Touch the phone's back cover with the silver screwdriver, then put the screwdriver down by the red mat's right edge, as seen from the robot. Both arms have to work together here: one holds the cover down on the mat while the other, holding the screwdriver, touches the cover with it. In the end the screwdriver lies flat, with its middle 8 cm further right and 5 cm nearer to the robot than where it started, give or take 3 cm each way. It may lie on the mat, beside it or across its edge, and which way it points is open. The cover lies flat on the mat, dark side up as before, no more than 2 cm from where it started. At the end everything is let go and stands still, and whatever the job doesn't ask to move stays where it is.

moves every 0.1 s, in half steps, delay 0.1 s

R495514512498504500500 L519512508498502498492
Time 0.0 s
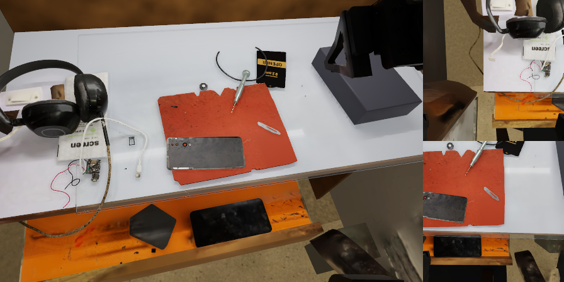C560 R552566320486589543597504522090 L421565290490588546597499522088

R488526523494508501500 L539526516498502496492
R480550542488514501489 L572548529497504494482
R470568559484520502489 L591560535497504492486
R467576567484524502486 L599560542499500492478
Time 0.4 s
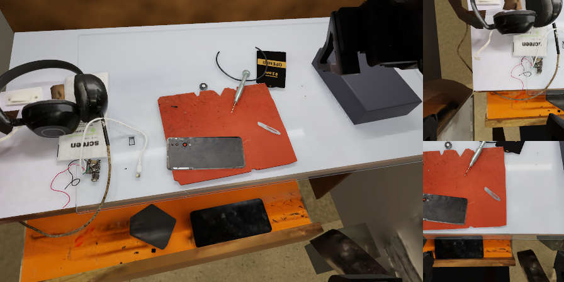C560 R549572324487592538598506518080 L431573293496591542599497516069

R467574569486528501492 L596558545501496490485
R469572569488530501488 L592556549503494490478
R469570569488530501492 L593562553501494490485
R469572569486532501487 L595568555499494490477
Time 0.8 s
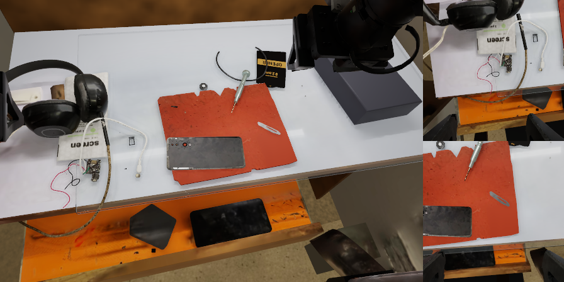C560 R544586335491595529599508506065 L449583299503591540599492511041

R469568571486532501490 L597570557499494490484
R467562573486532503486 L595570555499496488475
R467560571486534503490 L595572555499498486483
R467562567488530501493 L595574553499498488483
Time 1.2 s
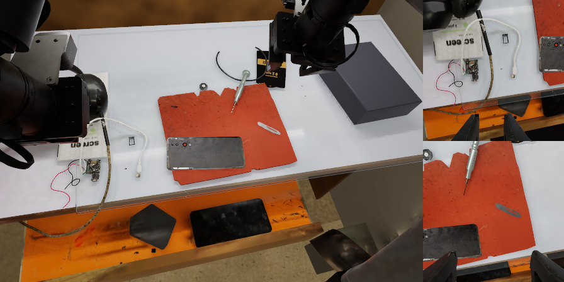C560 R539598346493598520599508491047 L465595306509593537599487508008

R468566563488526501500 L600578552499498488492
R466570559488522499500 L602580550501498490500
R468570559490520499500 L600584550501498490500
R469568555490520499494 L592586547501496490500
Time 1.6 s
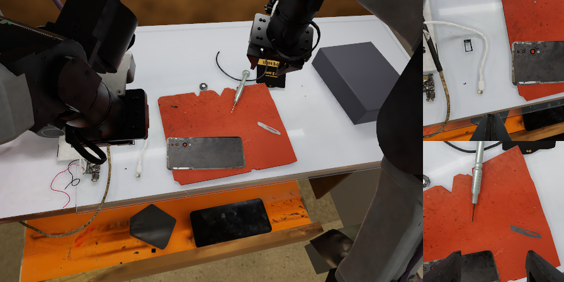C560 R534612357495599513597508479044 L483611313514593534598483506000

R471566549488520499495 L588586547503496492500
R476554540488518499500 L572572541503496492500
R479546528488516499500 L563558538503498494500
R487528505488510499500 L537528530505496494500
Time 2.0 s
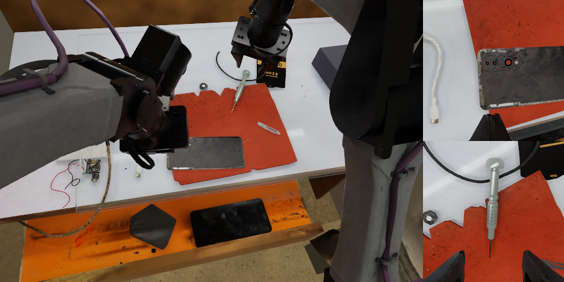C560 R530620366495599512595508471040 L493623317516593532598481506000

R493514491490506499500 L524504524507496495500
R496506484490502499500 L514490519506496497500
R495504485492502499500 L511490513
R495504485492500499500 L507492509
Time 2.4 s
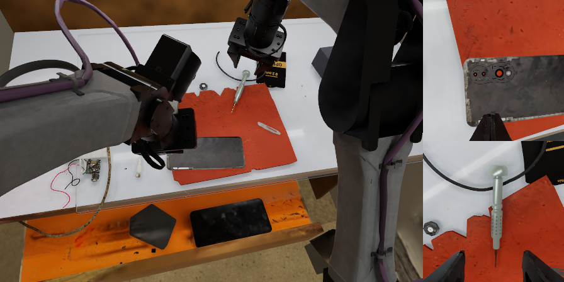C560 R530622366495599510595508469040 L495625319518593533598479507000

R495504487492500499500 L507494509
R495504487492500499500 L505494509
R495504487494500497500 L505494509
R497506488492500497500 L505494507
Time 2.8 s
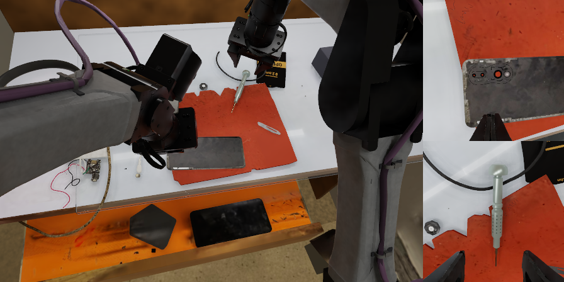C560 R530621366495599510595508469040 L495625319518593534597479507000

R497508486492500497500 L505494509
R497508486492500497500 L505496507
R497508486492500497500 L504498504
R497508486492500497500 L504498502
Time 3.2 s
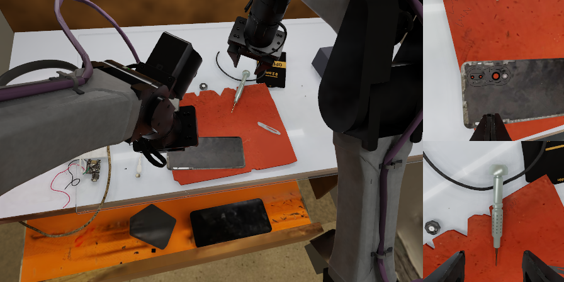C560 R530621366495599510595508469040 L496624320518592534597478507000

R497508488492500497500 L504498502
R497508490494500497500 L502498504
R499506492 L502498504
R501506494 L502498504
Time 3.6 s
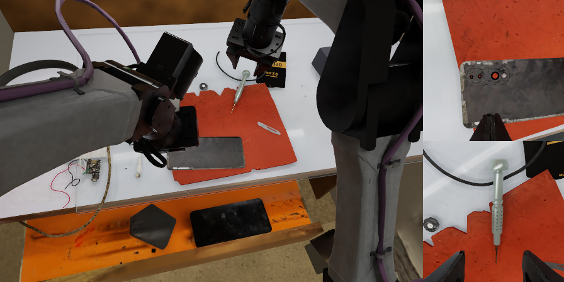C560 R529622365495600509595507469040 L496624320518592534597478507000

R501504494 L502500504
R503504494
R503504494
R503504494
R503504494
R503504494
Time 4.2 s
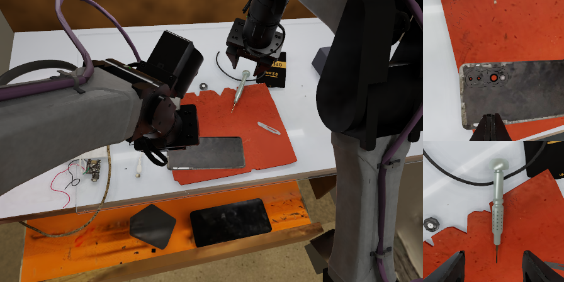C560 R529622365495600509595507469040 L496624320518592535597478507000

R503504494
R500504496
R500504496
R500504498
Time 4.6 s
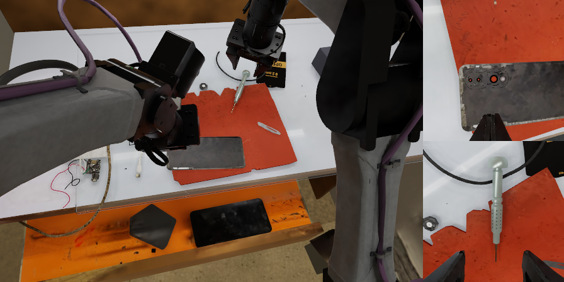C560 R529622365496600508595507468040 L496624321518592535597479507000

R500504498
R502504498
R502522500494500499500 L502514500
R504540502490502497500 L506528503
R504570502486502497500 L511550507
R506588505484504496500 L515564511
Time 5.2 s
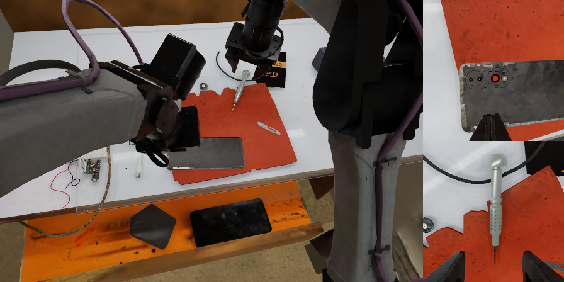C560 R529627364497600503595504468040 L497627320517593533598480507000

R506582505490502497500 L511564509
R503570510 L508560505
R501548514504502500495 L502546502
R503540514506502501495 L502536502
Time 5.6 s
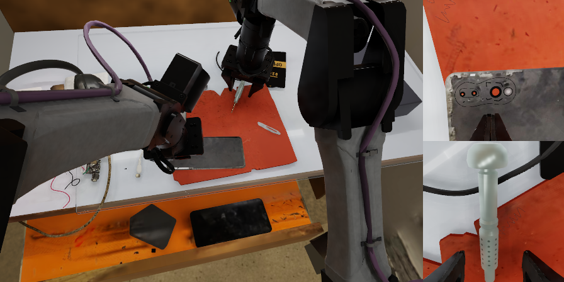C560 R530639363498600497595500468038 L499636322517593533598480507000

R503530512504502500492 L493530487498500500500
R505522509502502500494 L485528472490500503500
R505516507500502500489 L485526472489500505500
R505512509500502500491 L485524472489502505500
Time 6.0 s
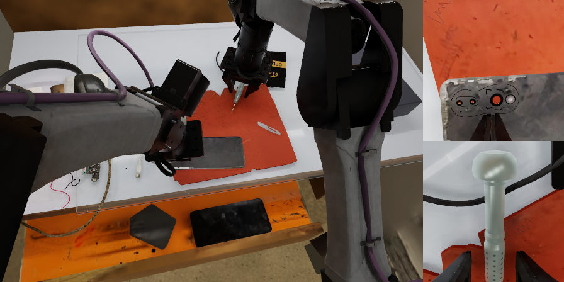C560 R529640364497600499595502467027 L499638322517593534598479507000

R505512507500502498473 L485524472489500505500
R506512505500502498477 L485524472489500505500
R506512503500500498491 L485524472489500505500
R508512503500500498491 L485524472489500505500
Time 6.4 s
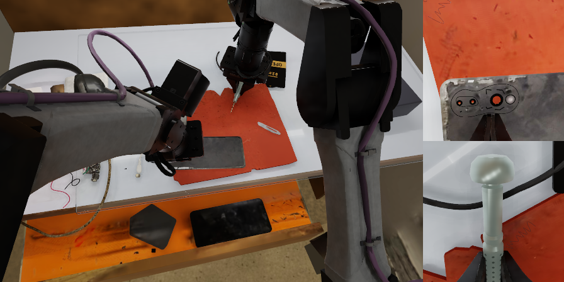C560 R529640365497600499594502467009 L499638322517592534598479507000

R508512503500502498491 L485524470489502505500
R508496505 L485524472489500505500
R507480507 L486522475490500503500
R507454507 L486522475490500503500
R505432507 L486522475490502503500
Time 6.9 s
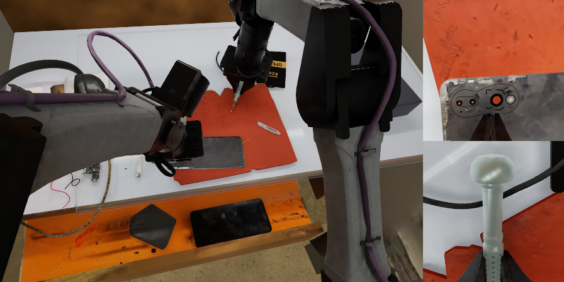C560 R529638365498600499594502467009 L499638322517592534598479507000

R509418485511510493491 L486522475490500503500
R514412463519520488491 L486522475490500503500
R519424427528528483491 L486522475490500503500
R513424429546532482491 L486522475490502503500
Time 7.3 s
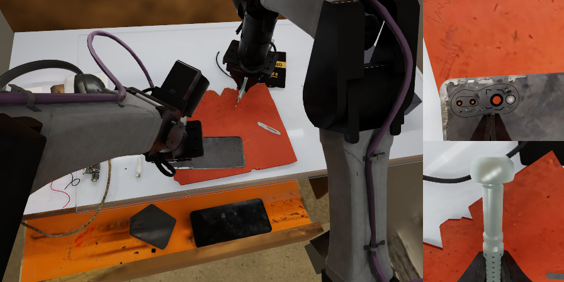C560 R531631357504600499592496461009 L499638322517592534598479507000

R513440425556534483491 L486522475490500503500
R517456429560536484491 L486522475490500503500
R517478451558534485491 L486522475490500503500
R513492471553532487491 L486522475490500503500
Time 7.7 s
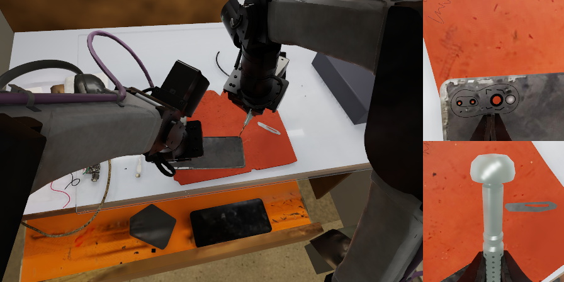C560 R534626336516598514586493450009 L499638322517592534598479507000

R508506503545526492491 L486522475490500503500
R506514521537522495491 L486522475490500503500
R503502532530516499491 L486522475490502503500
R501490532524510500491 L486522475490502503500
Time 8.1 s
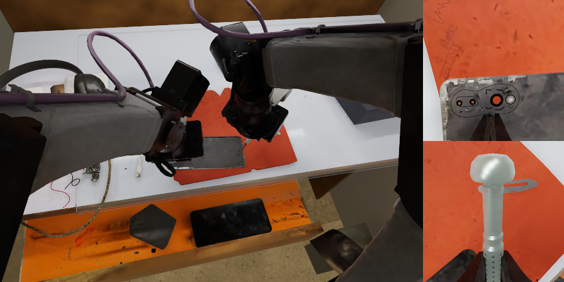C560 R535630333523594525580496440009 L499638322517592534598479507000

R500486524518506502491 L486522475490500503500
R502486518514504499491 L486522475490500503500
R503488512512502499491 L486522475490500503500
R503486512510502499491 L486522475490502503500
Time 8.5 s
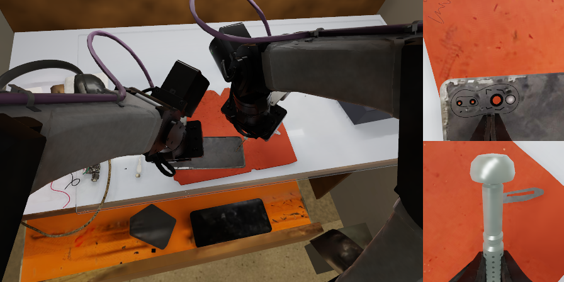C560 R535630335523593528579499439009 L499638322517592534598479507000

R503486510510500499491 L486522475490500503500
R503486510510502499491 L486522475490500503500
R503486510510500499491 L486522475490500503500
R503486510508500499491 L486522475490502503500
R501484510508500499491 L486522475490500503500
R501484512508500499491 L486522475490500503500
R501484512508500499491 L486522475490500503500
R501484512510500501491 L486522475489502505500
R501484512510500501491 L486522475489500505500
R501484512508500499491 L486522475490500503500
R503484510508500499491 L486522475490500503500
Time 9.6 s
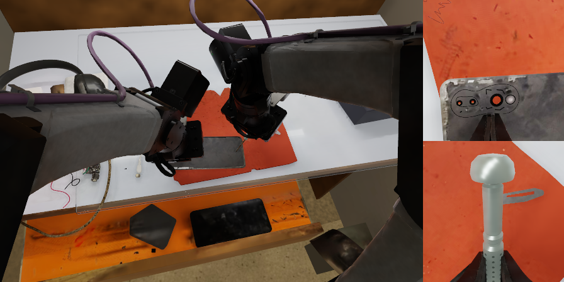C560 R535630335523593528579499439009 L499638322517592534598479507000

R503484510508500499491 L486522475490502503500
R501484512508500499491 L486522475489502505500
R501484512508500499491 L486522475489500505500
R501484512510500499491 L486522475490500503500
R501484512510500499491 L486522475490500503500
R503484512508500499491 L486522475489502505500
R503484510508500499491 L486522475489500505500
R503484510508502499491 L486522475490500503500
R503490510508502499491 L486522475490500503500
R503496512508502501491 L486522475490500503500
R503502512508500501491 L486522475489502505500
R503508510508500499491 L486522475489502505500
R503512508508500499491 L486522475490500503500
R503512510506500499491 L486522475490500503500
R503514510506500499491 L486522475490500503500
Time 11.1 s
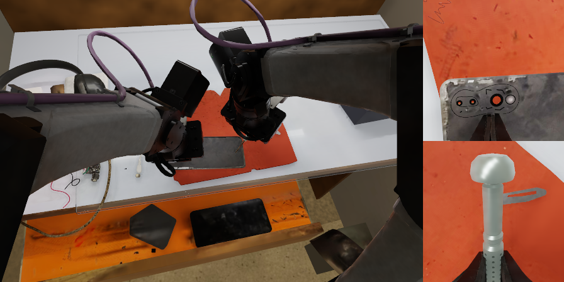C560 R535632335523593529579500439009 L499638322517592534598479507000

R503516512506500499491 L486522475489502505500
R503516510506500499491 L486522475490502503500
R503516510506500499491 L486522475490500503500
R500500500500500500491 L486522475490500503500
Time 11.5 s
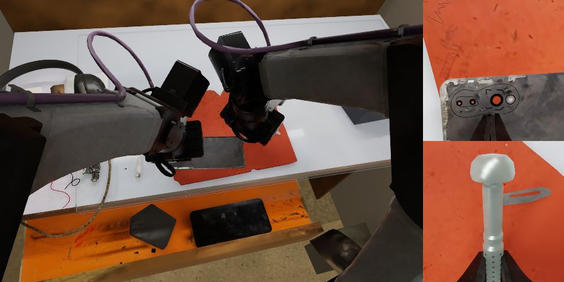C560 R535633335523593529579500439009 L499638322517592534598479507000

L486522475490500503500
L486522475490500503500
L486522475489502505500
R505468509500504504491 L486522475489502505500
R511438515495506506491 L486522475490500503500
R523436534491516515491 L502504502502500496500
R535444550486524523491 L515486530517500490500
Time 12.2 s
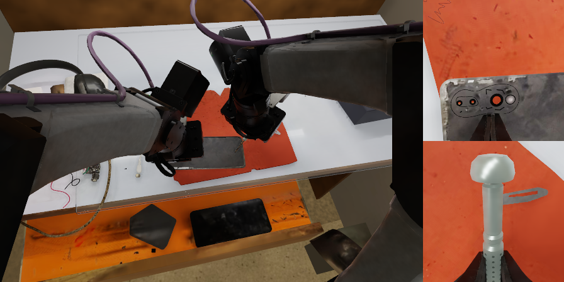C560 R535628337521594527578501437009 L499638322517592534598479507000

R555478559477530528491 L512468523515502491514
R562510562469532529491 L507450515513502493508
R557528556465530531491 L500428502509500493510
R546528547465530535491 L495408491509500495500
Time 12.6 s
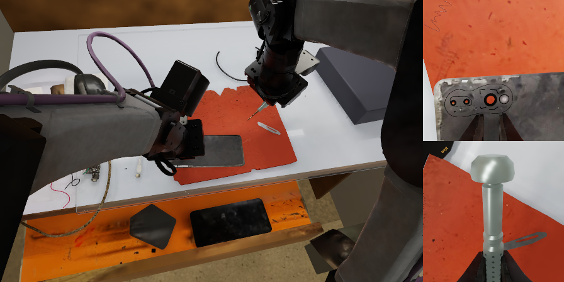C560 R547627351512598515563504423009 L499637322518592536597478507009

R529540531473522530491 L490392483511500493518
R516554518478516524491 L486392477511500493515
R504558498484510517491 L479408464507500495525
R496550496491504511491 L474424453504500496518
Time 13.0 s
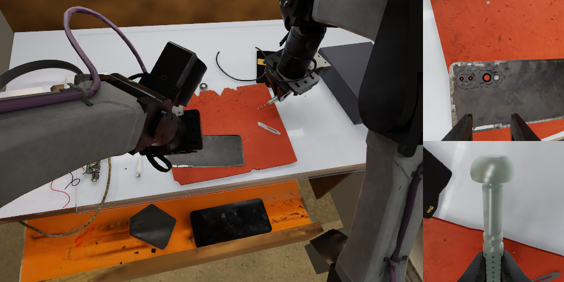C560 R553637356502600502554500416009 L497623319520590539597476506034

R494532499497502508491 L469434445502500498526
R496526504501502506491 L469436443502500498517
R498522504 L479448464504500496509
R500518500 L490464483506500497500
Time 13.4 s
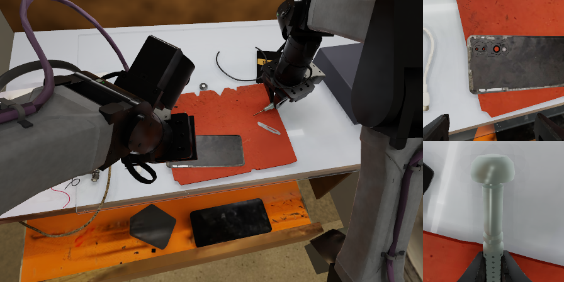C560 R552640356500600501554501416009 L493615310520590538597476506060

R500508502500502502514 L498478496504500496500
R500504504500502502514 L500484500
R500504504500502502523 L502482504506500497500
R502504504500502502512 L501480506507500495500
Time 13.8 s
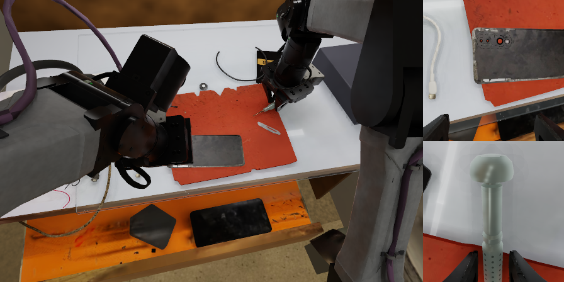C560 R552640356500600500553500415027 L492615309519591537597477506060

R502504504500502502507 L503480506509500495500
R501504506 L503480506509500495500
R499504506 L503480506509500495500
R501504506 L503478508509500495500
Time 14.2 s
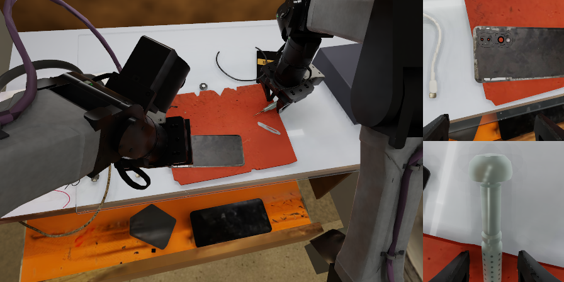C560 R552640356500600500553500415034 L492615309519591537597477507060

R502484504 L503476508509500495500
R502464504 L505476509509500495500
R500430500502500502505 L505476511509500495500
R501402494502500502505 L503478510509500495500
R503386486506500503516 L505476509509500495500
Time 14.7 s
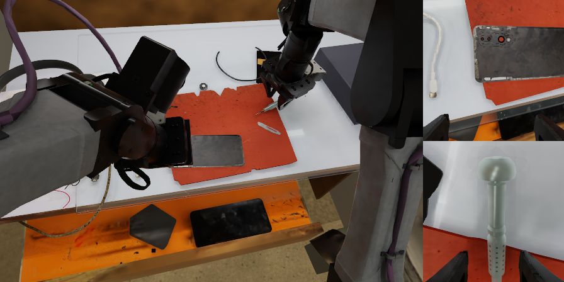C560 R552636356500600499553500415038 L492615309519591537597477507060

R504370482510500503514 L505476509509500495500
R504378480512500503516 L503476508509500495500
R502396480512500503509 L503476508509500495500
R502432484508500503505 L505478509509500495500
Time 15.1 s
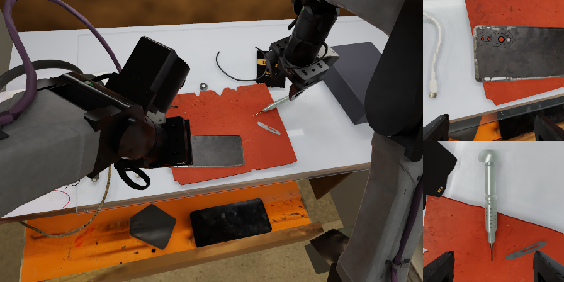C560 R552621354499600504553504415059 L492615309519591537597477507060

R501458488 L505478509509500495500
R503472492 L505478509509500495500
R503476494 L503478508509500495500
R502476496 L503478508509500495500
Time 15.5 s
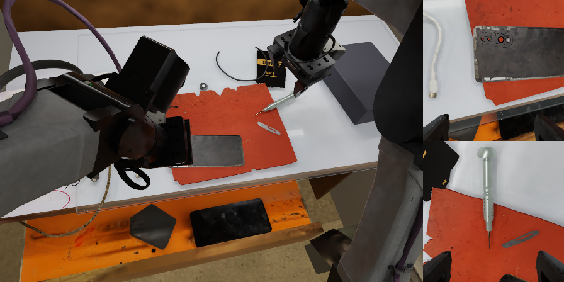C560 R552618353499600504553504415060 L492615309519591537597477506060

R500476496 L505480509507500495500
R500476496 L503484508506500497500
R500476496 L503486508506500497500
R502476496 L503486508506500497500
R502476496 L503486508506500497500
R500478498 L503486508506500497500
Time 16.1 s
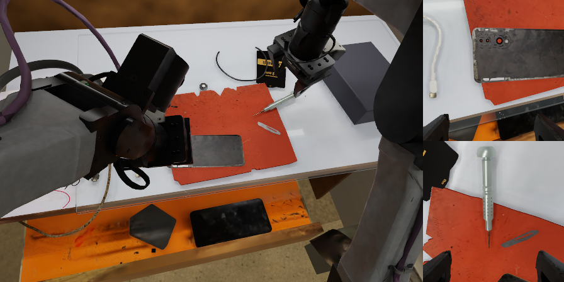C560 R552618353499600504553504416060 L492614309519591538597477506060

R500480498 L503486508506500497500
R500480498 L503488508504502496500
R500480498 L501492506
R500480498 L502496504
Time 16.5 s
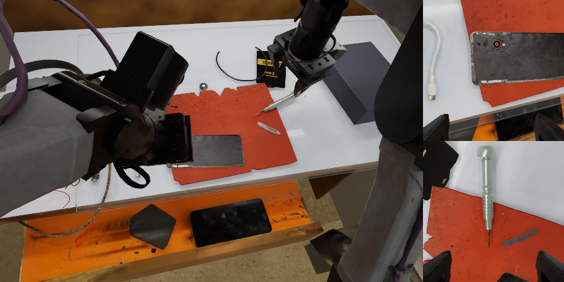C560 R552618353499600504553504416060 L492613310520590539597476506060

R500480498 L504498502
R500482498 L504496500
R500488498 L504496502
L504498502
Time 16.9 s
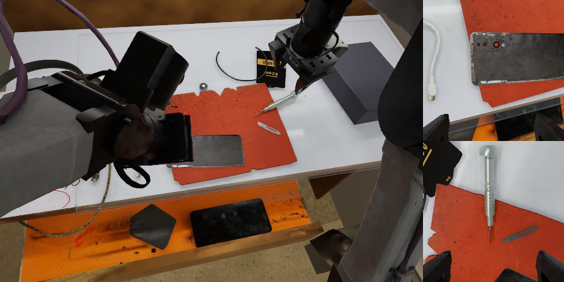C560 R551615353498600506553506416060 L492613310520590539597475506060

L504498502
R502504500 L504498502
R502504500 L502496502
R502504500 L502498502
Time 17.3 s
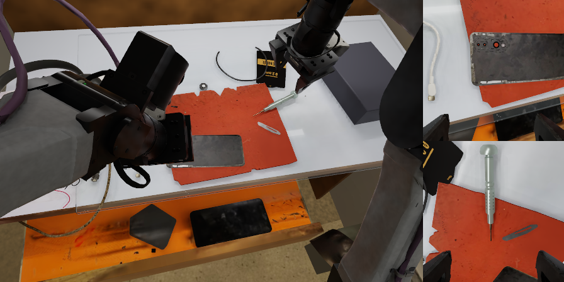C560 R551615353498600506553506416060 L492613310520590540597475506060

R502504500 L504498500
R502504500 L504498500
R502504500 L504498500
R502504500
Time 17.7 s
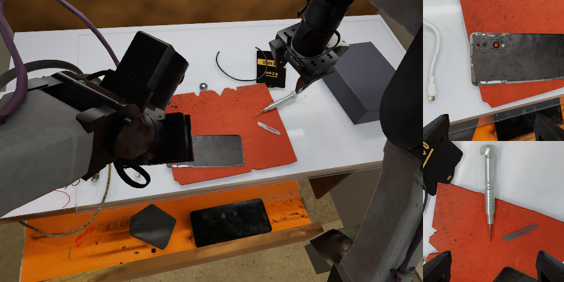C560 R552615353498600506553506416060 L492613310520590540597475506060

R502504500
R500504500
R500504500
R500504500
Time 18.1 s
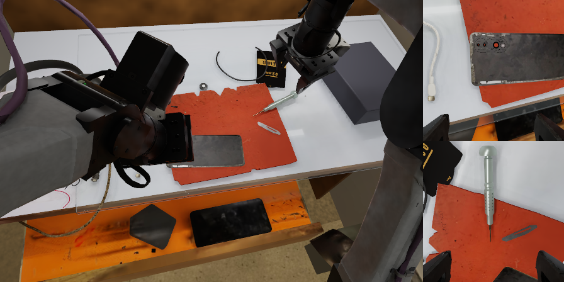C560 R552615353498600506553506415060 L492613310520589540597475506060

R500504500
R500504500
R500504500
done
